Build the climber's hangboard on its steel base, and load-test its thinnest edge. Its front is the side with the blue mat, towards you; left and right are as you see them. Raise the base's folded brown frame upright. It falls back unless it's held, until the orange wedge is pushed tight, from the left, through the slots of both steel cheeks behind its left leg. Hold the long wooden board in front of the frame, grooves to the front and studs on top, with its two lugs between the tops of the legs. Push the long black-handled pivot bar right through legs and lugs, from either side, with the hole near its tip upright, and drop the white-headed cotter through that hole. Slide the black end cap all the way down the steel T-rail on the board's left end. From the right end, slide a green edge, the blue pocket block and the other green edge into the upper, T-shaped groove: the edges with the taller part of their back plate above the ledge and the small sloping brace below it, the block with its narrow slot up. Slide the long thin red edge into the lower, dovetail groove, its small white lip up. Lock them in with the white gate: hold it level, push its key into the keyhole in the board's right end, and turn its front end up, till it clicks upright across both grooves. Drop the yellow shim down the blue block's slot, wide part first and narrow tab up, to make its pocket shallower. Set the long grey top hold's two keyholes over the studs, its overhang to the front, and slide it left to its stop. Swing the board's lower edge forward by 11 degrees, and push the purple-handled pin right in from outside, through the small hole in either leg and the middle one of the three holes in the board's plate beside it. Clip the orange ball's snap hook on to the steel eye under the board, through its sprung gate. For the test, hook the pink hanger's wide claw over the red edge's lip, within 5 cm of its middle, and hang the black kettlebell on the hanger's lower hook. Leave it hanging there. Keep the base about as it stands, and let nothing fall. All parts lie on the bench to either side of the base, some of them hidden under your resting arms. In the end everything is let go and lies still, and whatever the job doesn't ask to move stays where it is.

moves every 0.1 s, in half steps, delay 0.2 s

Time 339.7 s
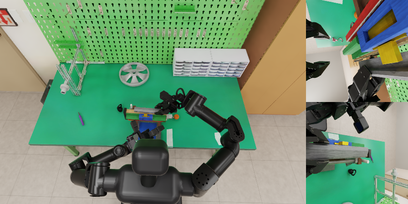C558 R498779408426567504504498600037e598739345 L511796385581517556529405487053e390790311

R502506499
hold
hold
R500502500500500496490
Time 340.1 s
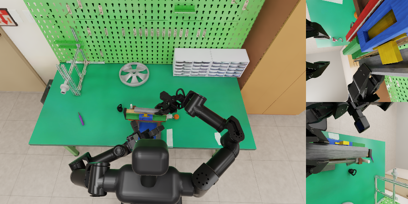C558 R499780408426567505504498600037e598739345 L511796385581517556529405487053e390790311

R500502500500500493490
R500502500500500493490
R500500500500500493490
hold
R500502500500500496490
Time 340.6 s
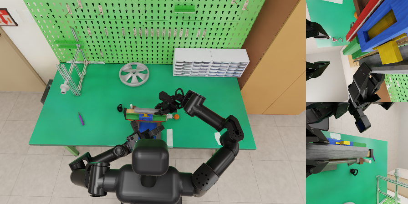C558 R498780409428570505504498600037e597738346 L511796385581517556529405487053e390790311

hold
hold
hold
hold
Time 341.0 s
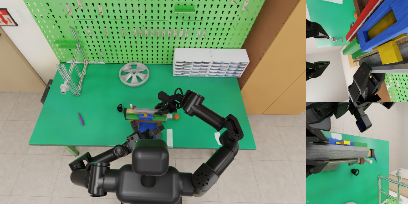C558 R498780409430571505504498600037e597737346 L511796385581517556529405487053e390790311

R500504500499500498509
R500510500
R500508500
R502504499
hold
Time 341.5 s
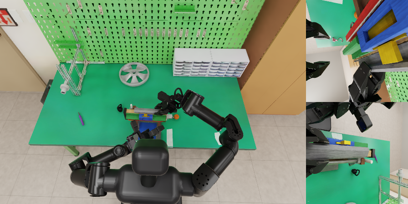C558 R498781409430572505504498600037e596737347 L511796385581517556529405487053e390790311

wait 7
R496502500500500500506
R489502502
R484502501
R483502499
R483500499
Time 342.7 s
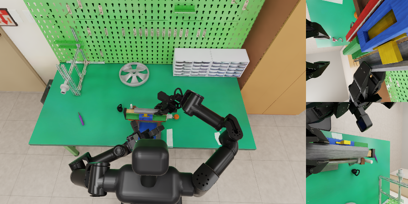C558 R498781409430572505504498600037e596737347 L511796385581517556529405487053e390790311

R483500499
R481498500
R481498500
R488498500
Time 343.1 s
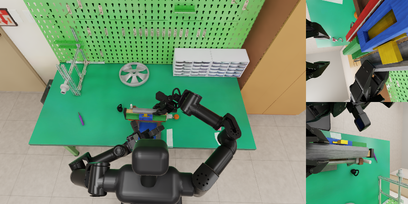C558 R495781409430572505504498600037e594738348 L511796385581517556529405487053e390790311

R493498500
R496498500
R496498500
R496498500
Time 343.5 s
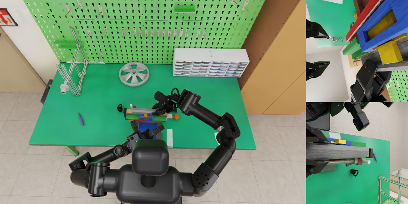C558 R494781409430572505504498600037e593738349 L511796385581517556529405487053e389790310

R496498500
R497498499
R497498499
R497498499
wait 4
R497498499500500500516 L472510503499496506500
R497498499500500500516 L444520508498492513500
R498498501501500502513 L427526515499488517500
L451516509500492512500
R512486500 L450516507500494512500
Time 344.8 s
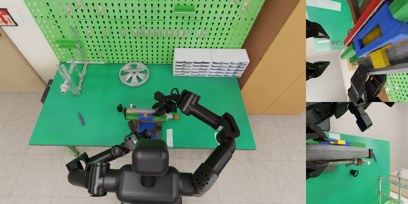C558 R493782408430572504504498600051e593738349 L503799386577523560536407490053e385787309

R522474501 L438522510499492514500
R529466501 L425526516499488517500
R520476502 L450518507499492510500
R520476502 L452516506499492510500
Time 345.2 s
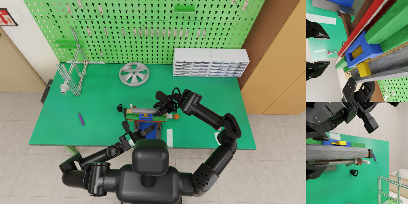C558 R496779408430571504504498600052e595737348 L493802388572529563544410491053e379782306

R523472500 L440520509499490514500
R529466501 L427526512499488517500
R519476500 L450518507500492512500
R510488501 L450518507500494512500
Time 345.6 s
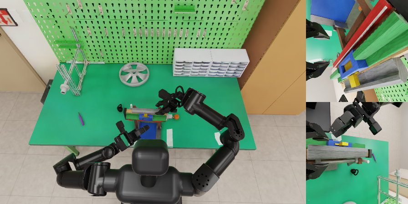C558 R501774408430571504504498600052e597735346 L480807391563536568553415496053e373775304

R502494499 L440520509499492514500
R500496500 L426524513499488517500e479468480
L450518507499492510500e488482484
L452518506499492510500
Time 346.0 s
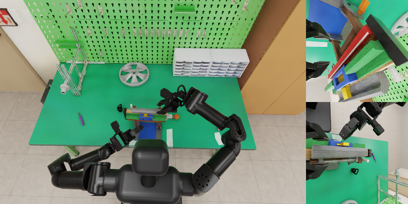C558 R502773408430571504504498600052e598734345 L471810392557541571560420499053e370770302

L438522510499490514500
L426526513499488517500
L450518507500492512500
L450518507500494512495
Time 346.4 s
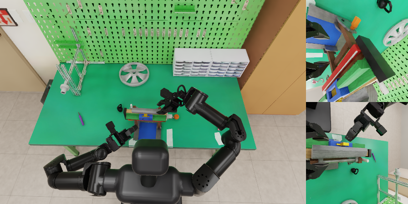C558 R502773408430571505504498600052e598734345 L460814394548546574567426503053e367765300

L438522510499492514495
L424526514499488517500
L450518507498492513500
L450518507500492512500
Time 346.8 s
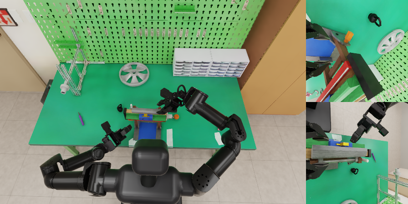C558 R502773408430571505504498600052e598734345 L448818396539550577573432507049e365760299

L438520510499490514500
L425526511499488517500
L450516507500494512500
L450518507500494512500
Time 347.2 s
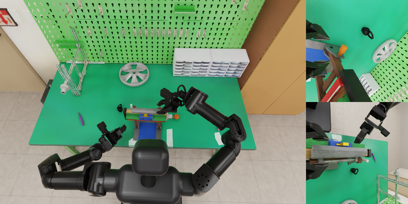C558 R502773408430571505504498600052e598734345 L435823398528554579579440513048e363757298

L438522510499490514500
L425526511499488517500
L450518507498492513500
L450518507498492513500
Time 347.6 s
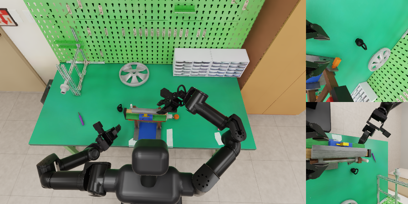C558 R502773408430571505504498600052e598734345 L426826400519556580583447517048e363755298

L440522509499492514500
L426526510501490516500
L448518506500492512500
L449518505497492511500
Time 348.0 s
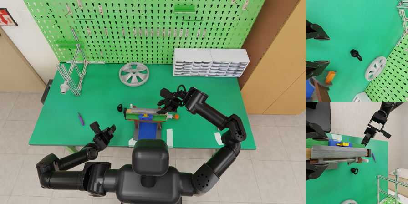C558 R502773408430571505504498600052e598734345 L414830402509558581586455522048e363754298

L440520509499490514500
L427524512501488516500
L453518508499492510500
L451516509499492510495
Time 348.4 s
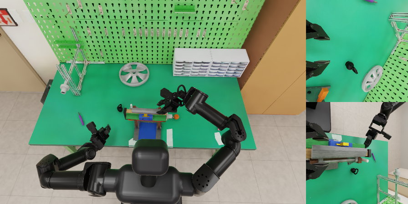C558 R502773408430571505504498600052e598734345 L403834404498559581589463528048e363754298

L441518511499492514495
L427524512499490517500
L453516508499492510500e506518494
L453516508499492510500e506522494
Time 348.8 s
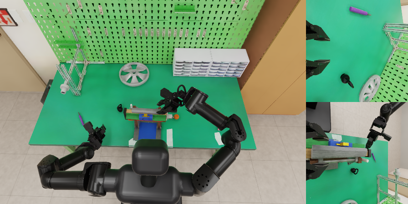C558 R502773408430571505504498600052e598734345 L391838406488558580590472534044e363756298

L440522509501490513500
L426526510501488516500
L453518508499492510500
L451514509499492510500
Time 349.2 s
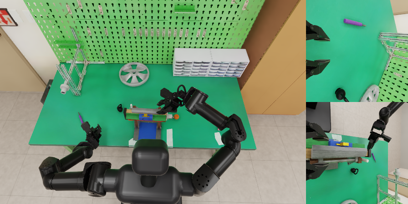C558 R502773408430571505504498600052e598734345 L380842407478557579590480539044e365760297

L441518511499490514500
L432522511501488516500
L454516509499492510500
L461514505500494507500
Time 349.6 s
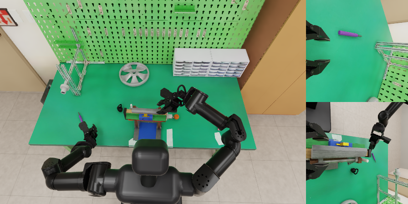C558 R502773408430571505504498600052e598734345 L369846409468555577589489545044e366764298

L462510507501494509500
L465512505501494509500
L474510507500496507500
L477508505
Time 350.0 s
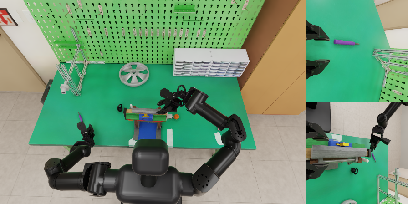C558 R502773408430571505504498600052e598734345 L360849411460552575587495550044e368768299

L482506504499498503500
L483504503500496504500
L488504503
L488504503
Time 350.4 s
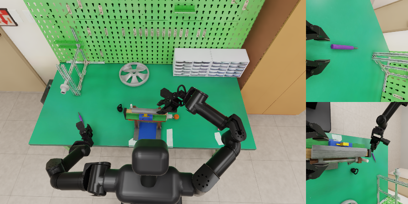C558 R502773408430571505504498600052e598734345 L356850411457551574586498551044e369770300

L486504504499498503500
L489504502
hold
hold
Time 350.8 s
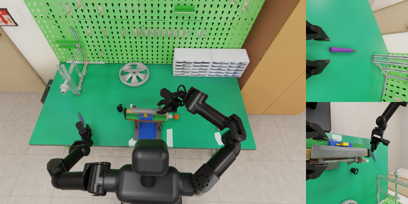C558 R502773408430571505504498600052e598734345 L353851412455550574585500552044e370771301

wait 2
L488514522503502501500
L472530543504506502500
L469532545
L471524541
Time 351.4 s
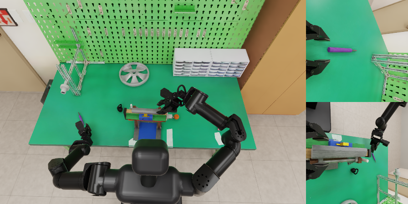C558 R502773408430571505504498600052e598734345 L352853415456549575586500551044e372773303

L478518537
L480516533
L488508519501500502463
L495500508501500502463
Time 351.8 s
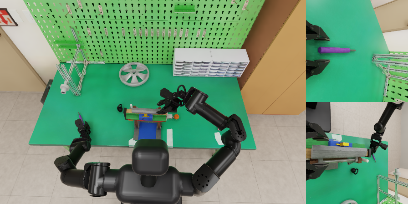C558 R502773408430571504504498600052e598734345 L346859423456549576587500550044e378780309

L499502498500500500474
L501502497500500500492
L501502497500500500492
L501502497500500500492
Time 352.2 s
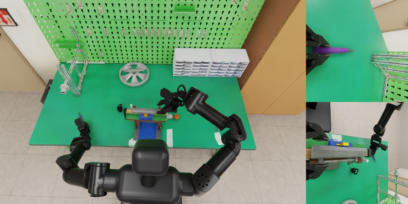C558 R502773408430571504504498600052e598734345 L345859424456548576587500550016e380780311

L501482497
L502464496
L502438492
L504424488
L504450491
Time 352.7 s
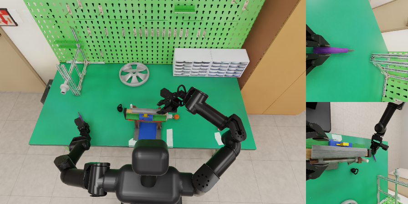C558 R502773408430571504504498600052e598734345 L346855423456549576586500550016e377778309

L501480497
hold
L498496501
L498496501
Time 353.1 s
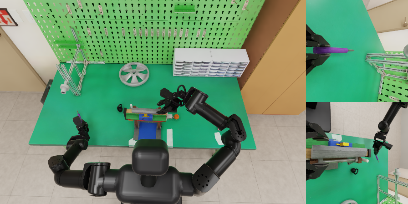C558 R502773408430571504504498600052e600734343 L347847422456548576587500550016e371771306

L498496501
L498498501
L498498501
L498498501
hold
R520510487505510511500 L519486500500516500490
R538522474510520524500 L540476501500532500490
R556538465510526527500 L548472498498540501490
R556544461508526528500 L553478495498540501490
R551542464510526527500 L552476496498540501490
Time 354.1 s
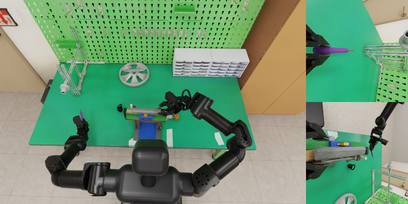C558 R506773406423562515514493599052e607738336 L352843422468548582593500537016e369768304

R549544465509526525500 L553476498498540501490
R537544468510526524500 L550474497498538501490
R532548471509528523500 L552476496498538501490
R523550472511528521500 L552476496498540501490
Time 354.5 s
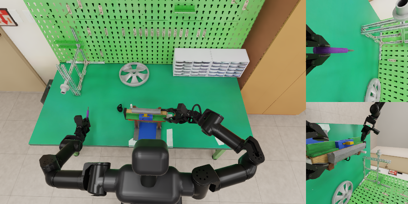C558 R516779400417540539536487592052e619744315 L365837422495548588600500506016e365759302

R519548477511528521500 L551474499498540501490
R510548478511528521500 L548470501498538501490
R505548481512528519500 L549470500500538500490
R498548482512528519500 L550470502500538500490
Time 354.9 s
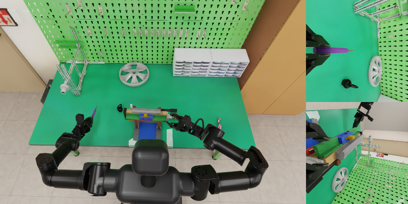C558 R519784398421523557555484582052e622746306 L374833422517549585598500480016e364755302

R495546484513528520500 L548472501500538500490
R494548487513528520500 L547468504501538502490
R491548489512528519500 L548468506501536502490
R489546490513528518495 L551468504502538499490
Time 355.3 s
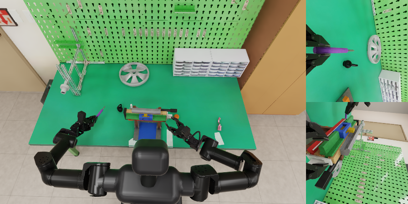C558 R520790397434504575573483566052e620755305 L385827421541550577588501453016e363754304

R488542488514528519495 L551466504501538497490
R488546491513530518495e448592504 L551468506500536500490
R486548492513530518500e439594500 L550464509502538499490
R488550496512532519500 L552464508502538499490
